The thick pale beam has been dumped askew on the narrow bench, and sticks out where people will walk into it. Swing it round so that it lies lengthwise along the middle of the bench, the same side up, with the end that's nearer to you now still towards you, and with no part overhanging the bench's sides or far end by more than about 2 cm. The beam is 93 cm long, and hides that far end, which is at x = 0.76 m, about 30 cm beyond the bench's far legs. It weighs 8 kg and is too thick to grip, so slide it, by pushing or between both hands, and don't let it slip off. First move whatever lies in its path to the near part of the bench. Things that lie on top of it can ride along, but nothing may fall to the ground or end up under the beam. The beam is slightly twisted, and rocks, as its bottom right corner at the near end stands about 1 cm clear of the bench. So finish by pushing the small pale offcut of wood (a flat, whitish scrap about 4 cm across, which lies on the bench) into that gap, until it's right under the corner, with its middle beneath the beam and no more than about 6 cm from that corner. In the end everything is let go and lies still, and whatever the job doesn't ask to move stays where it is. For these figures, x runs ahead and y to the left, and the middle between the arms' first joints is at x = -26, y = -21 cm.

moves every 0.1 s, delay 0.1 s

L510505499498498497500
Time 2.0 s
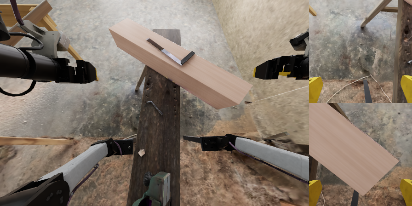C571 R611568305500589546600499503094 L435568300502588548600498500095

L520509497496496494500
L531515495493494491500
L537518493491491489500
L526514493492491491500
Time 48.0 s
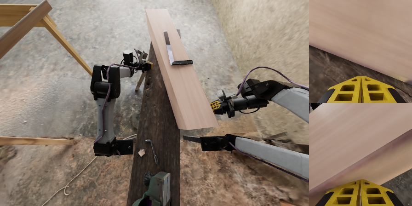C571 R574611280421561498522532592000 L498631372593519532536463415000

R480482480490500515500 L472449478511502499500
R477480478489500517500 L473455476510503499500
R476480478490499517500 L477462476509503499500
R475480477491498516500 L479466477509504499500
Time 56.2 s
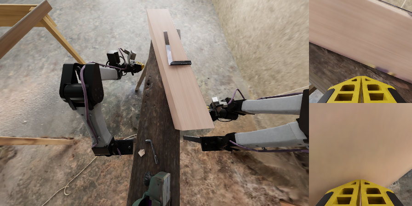C571 R569628283403517520525541588000 L486621360593517533537466414000

R500500500500500500500
R505501500
R504501499
R504500499
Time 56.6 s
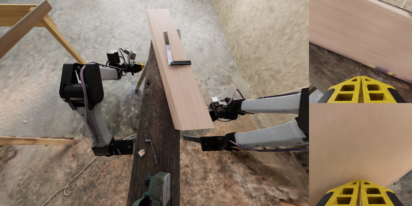C571 R569629283403516519524542587000 L486621360593517533537466414000

R502498499
R502498500
hold
R502499501
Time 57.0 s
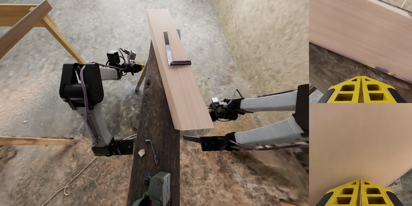C571 R569628282403516519524542588000 L486621360593517533537466414000

hold
hold
hold
R500502499
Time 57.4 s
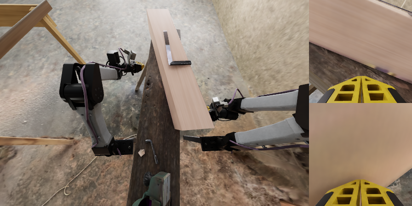C571 R570628282403515519524542588000 L486621360593517533537466414000

R500502499
R498501497500498498500
R497500496500497497500
R494500491498496499500
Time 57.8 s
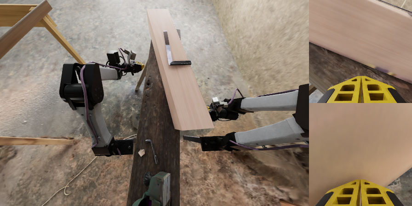C571 R570628282403517518524542588000 L486621360593517533537466414000

R492499488496496500500
R491499488495496501500
R492499488495496501500
R492498490496496501500
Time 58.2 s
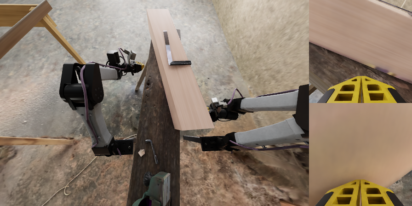C571 R569628281403517517523542588000 L486621360593517533537466414000

R492498490497496501500
R491498490497495501500
R490498489497495501500
R489498489498494501500
R488498489498494501500
R488498489498493501500
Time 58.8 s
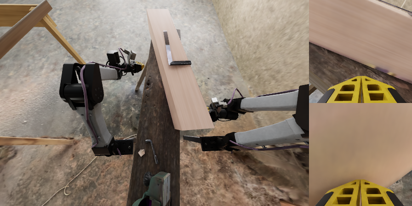C571 R569628281403518516522542588000 L486621360593517533537466414000

R487498489499493501500
R486498489499493501500
R486498489499493502500
R487498489499493502500
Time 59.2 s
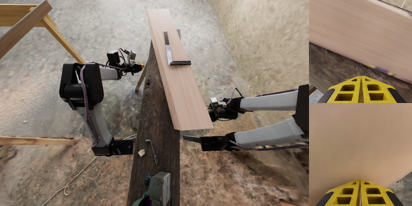C571 R568628281403519514521542589000 L486621360593517533537466414000

R500500500500500500500
R500500500500500500500
hold
R498500499
R502498500493503500514 L503496486506503502514
R506496501487506500510 L506493472513506503513
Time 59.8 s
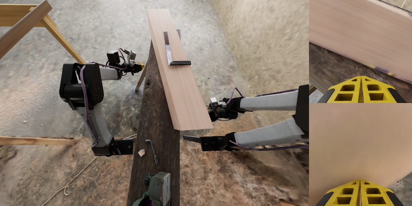C571 R569628281403519514522543587007 L486621358593517532536466413008

R507495501487506500507 L507492471514506503509
R506494500483507501509 L512489470518508504513
R506494500479507501510 L516489468521509505513
R504494500482506501506 L514493473518508504507
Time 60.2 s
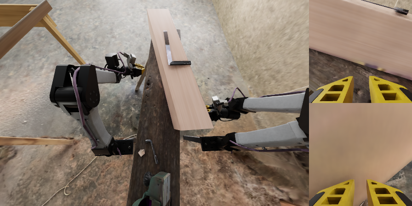C571 R571627282404521518527554580020 L487618349594516530533478408025

R504494499480506501511 L518492470519510504513
R504494500478507501511 L520492468521511504513
R504495500481506501506 L516495472517509503507
R504494501480507501511 L519494470519511502513
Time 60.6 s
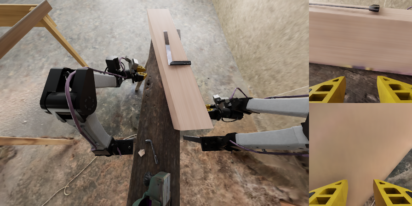C571 R572625282405524520532569566032 L492615338596514523524496403040

R504493501478507502511 L521493469520512502513
R503494501482506501506 L518496474516510502507
R503493502481506502512 L521494471517511502512
R503493503479507502512 L522494469519512502512
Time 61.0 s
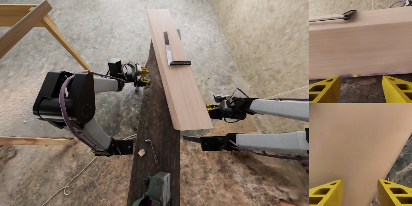C571 R573624282406526521534579552046 L497612331598512516515511402055

R503493503483506501506 L518498474515510501507
R503492503482506501512 L521497471516511501512
R503492503479506501512 L522498469516512500511
R502494503483505501506 L518499475513510500506
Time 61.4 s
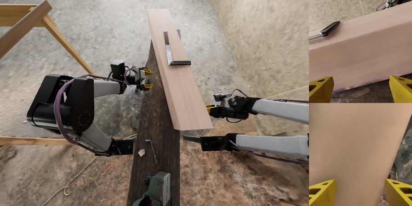C571 R574622283407529521535587534063 L502610321599511508504526404072

R502493503481506501511 L521496473515512499512
R501492502479507501511 L523496471517513499511
R501493503484505500507 L518499476513510499506
R500495503482505500512 L522498472514512499510
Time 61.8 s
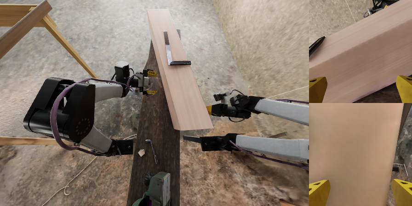C571 R575620283408532521535592515074 L509607313599510497493541409083

R499497503479506501512 L524498471514514498510
R499498502484505501506 L518500477511511499506
R498498503483505500509 L522500473511513498500
R497498503481505500509 L523500472512513498500
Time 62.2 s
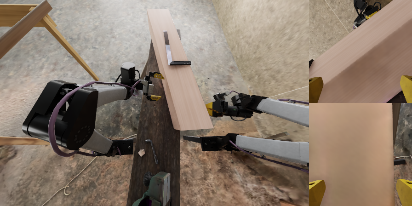C571 R575620283408534520534594495089 L515605306599509486484554417093

R497498503486503500505 L519501478509510498500
R497498504487503499500 L520500477507511498500
R497498504488503499500 L518500480506510498500
R496498503488503499500 L518500481506510498500
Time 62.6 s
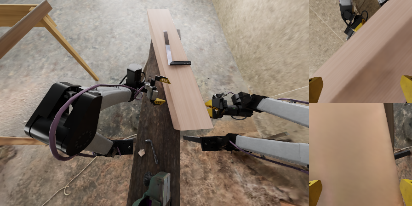C571 R574621283409537517533592478093 L521604299597508476477562425093

R497498504490503499500 L518499483505509499500
R498498505494502499500 L513499489503506499500
R497498505498500499500 L511498493501505500500
R497497505500499499500 L510499495500504500500
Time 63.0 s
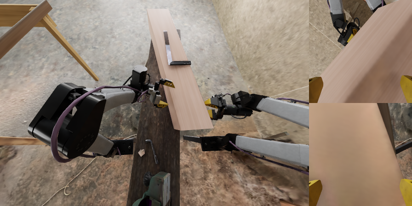C571 R574621283409539515532589466093 L525603294595508470472566430093

R496498505 L511499495500504500500
R496498505501498499500 L511499494499504500500
R495498504502497499500 L511500494499504501500
R495498505502497499500 L511499495499504501500
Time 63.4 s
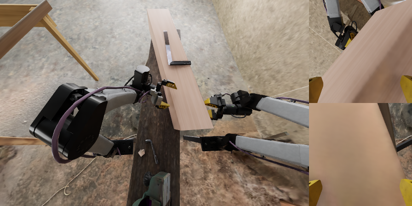C571 R573620283409539513532588465093 L527603292594507467470567432093

R496499504 L511500496499504501500
R497500504 L508501498498503501500
R498500504 L505503499
R498500504 L504504500
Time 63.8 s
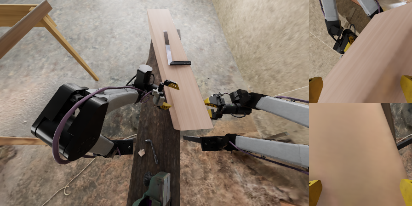C571 R572620283409539512533588465093 L529602291593507464469568433093

R498500504 L504504500
R498500504 L504504500
R499500504 L504504500
R500500504 L503505500
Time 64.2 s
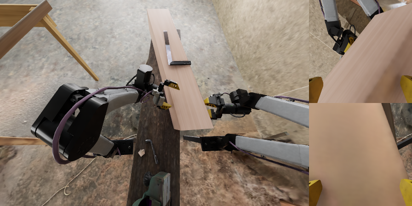C571 R572620283409539512533588466093 L529601291593507464469568433093

R500499503 L502506500
L501507500
L501506500
L501503500
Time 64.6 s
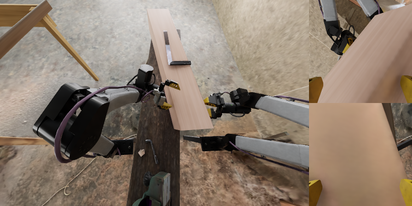C571 R572620284409540512534588467093 L530602291593508463468566432093

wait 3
R500500500499499499500 L501501501501499500500
R499500501499498498500 L503501501
R498500500499497499500 L504501502
R497501498498497499500 L505501502
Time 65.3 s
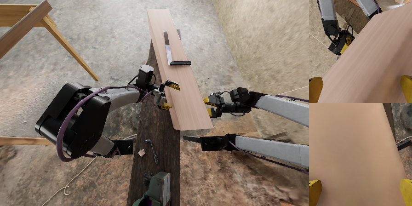C571 R571619285409541511536588469094 L530603290592507462467566433094

R497502495497498500500 L506501504502499500500
R497502494497498501500 L507500506503498500500
R497502494497498501500 L508499508504496500500
R497502493497498501500 L509498510506495500500
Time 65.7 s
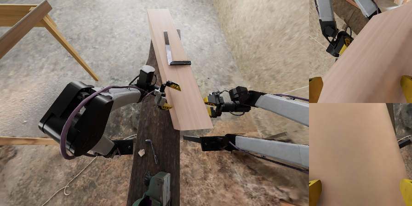C571 R571619285409541510536588469094 L531603290592507461467566433094

R492496490497497505500 L515491513511493499500
R487490487497496508500 L520484515516492497500
R482483484497495512500 L526475516521491494500
R477476482497494517500 L532465518526490492500
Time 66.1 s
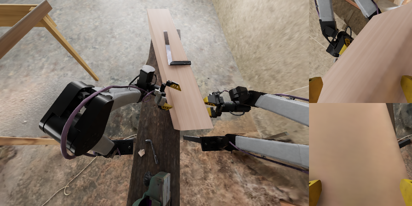C571 R571619285409541510536588469094 L531603290592507461466566433094

R474470481497494520500 L534458516528490490500
R471464480497493524500 L536452515531491488500
R471461481498493525500 L535450512530492487500
R470458482499494526500 L533449510529494487500
R469459482499494526500 L532449510529493487500
R500500500500500500500 L500500500500500500500
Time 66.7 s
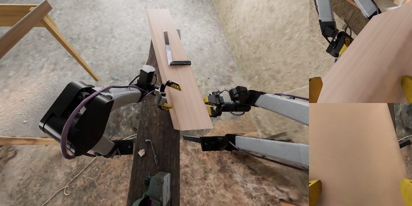C571 R571620285409541510537588470093 L532603290592507461466566433095

R500500500 L500500500
R506502499 L509497499
R505502499 L510497500503499499500
R505502498 L509497500503499499500
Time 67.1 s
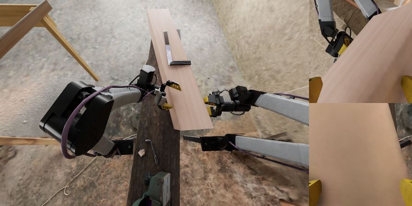C571 R571619285409541509537589472093 L531603290592506460466564432095

R503502497 L509497500504499499500
R503502498 L509497500504499499500
R502502499 L509497500505499499500
R502502499 L509497500505499500500
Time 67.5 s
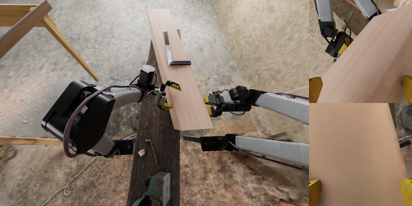C571 R571619285409541509537588472093 L531603290592506460466564431095

R502502499 L509497500505499500500
R502501499 L509497500504499500500
L508497500504499499500
L508497499504499499500
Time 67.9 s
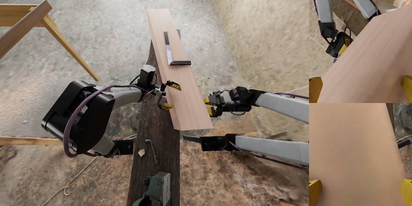C571 R572619285409541509537588471093 L531603290591506460465564431095

L508497499505499499500
L507497500505498499500
L507497500504498499500
L507497499504499499500
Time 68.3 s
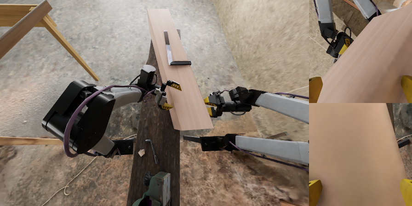C571 R572619285409541509537588471093 L531603290591506460466564432095

L507497499504499499500
L506497500504498500500
L506498500504498500500
L506498500504498500500
R496498496497499503500 L499498499504496500500
R493496491495499504500 L492498498505493500500
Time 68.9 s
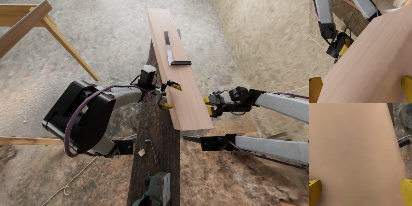C571 R572619285409541508537588470093 L532603290591506460466565432095

R488492487495497507500 L485498497505491500500
R483488485497495509500 L480498497504490501500
R482488487500494509500 L479497500503491501500
R482490490502494508500 L478496503503491500500
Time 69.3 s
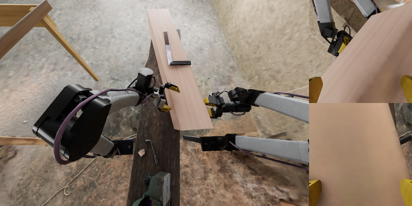C571 R571619283408540506536588468093 L528603288594508466470567433095

R477490490505491509500 L476498504501490500500
R472489491507489509500 L475500503500490501500
R467489491510486510500 L474498503500489501500
R466489492510486510500 L472495504500488501500
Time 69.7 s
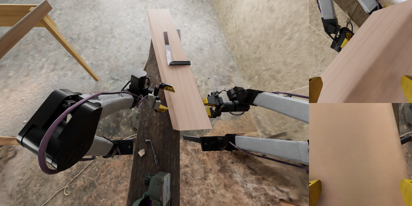C571 R568619283408539503537590475093 L523603289596509473474567431095

R465490493510486510500 L471496503500487501500
R500500500500500500500 L500500500500500500500
R500500500500500500500 L500500500500500500500
R508501500497504499500
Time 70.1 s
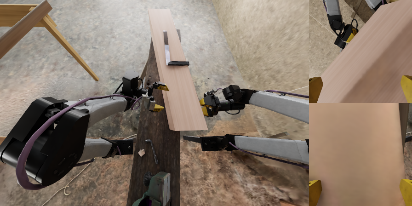C571 R567619284408538502537590477093 L520603289597509477477568430095

R500500497 L494500501
R498500497 L493500501
R498500497 L493500501
R498500498 L493500501
R501498496498498492487 L484499500
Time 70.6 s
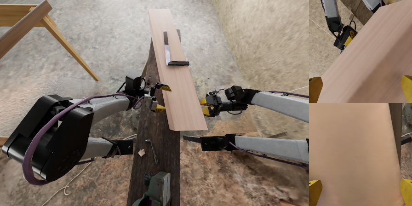C571 R568619284408539503537590476093 L520603289597509477477568430095

R505495494497498484487 L475498498499498502500
R508492493497498477480 L467496496497496503500
R510491493497499474487 L464494493495495503500
R511494491495501472479 L464492496492492504500
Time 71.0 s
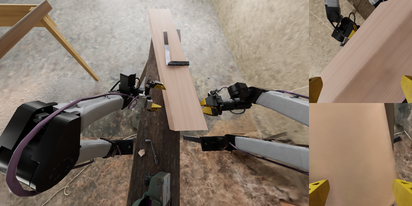C571 R569617283416554501553582478069 L511602291598512484480567429095

R512497490494502471486 L465492499489490504500
R513497491495503471479 L467492503486486505500
R513497492497503470486 L469492505484483506500
R513496493499504470478 L470493507483481506500
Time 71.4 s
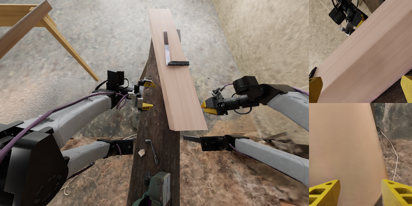C571 R571614280434575497573564477042 L500598293599515497488561421095

R514496494501505470485 L470496508481479507500
R515495495504506471479 L470500509478478506500
R516495497506507471486 L469502510477478505500
R516496498509508471493 L469502510477477504500
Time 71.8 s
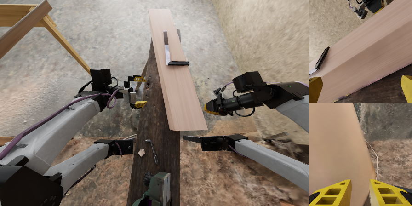C571 R573613277457590498589542479014 L491595297596521516503550414095

R517497499511508472500 L469502510478477503500
R518498501514509473500 L469499510479476502500
R518497503517509474500 L469498511479476502500
R517497504519509475500 L469498512480476501500
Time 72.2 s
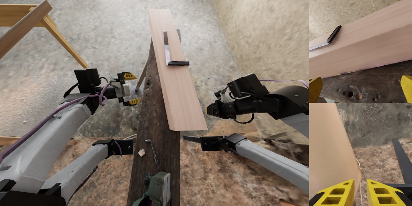C571 R575612274482598507597519482014 L481594301590528534523535409095

R518498504521509476500 L468496513480476500500
R519499504523509478500 L469494513483477499500
R520501504525508480500 L471492513485478498500
R519500505527506482500 L476492511487481498500
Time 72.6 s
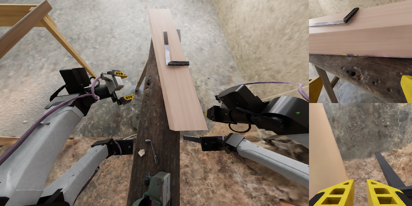C571 R577612272503597525599500485014 L472593305581535548543520412095

R518498506528505484500 L478493510489483498500
R515497507530502488500 L485493507493489499500
R512496508531500491500 L491494504496493499500
R509495508531497494500 L496495502498496499500
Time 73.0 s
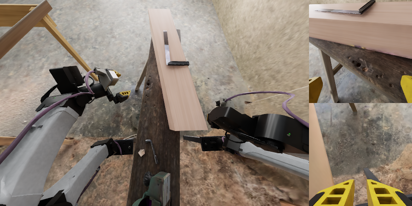C571 R580613269515587546599488491014 L467593307575538554554512417095

R505493508530494496500 L497494501
R503493508530492499500 L497494501
R501492507529491502500 L497494501
R498492506528490505500 L498495501
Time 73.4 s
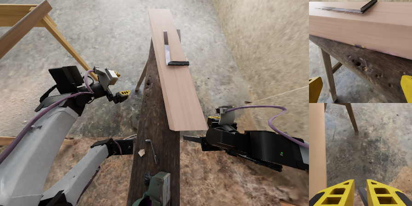C571 R580614268508572569599485505014 L467592307574539555556511418095

R495491506527488507500 L499496501
R491492506522491507500 L499498501
R490493506518495507500
R489493506514498507500
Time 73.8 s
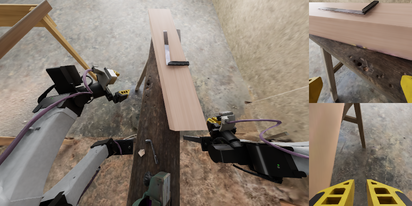C571 R577613268496560580598487515014 L466591307574538556556511418095

R488495505512499506500
R488496505510499506500
R488496504509498506500
R489496503508499506500
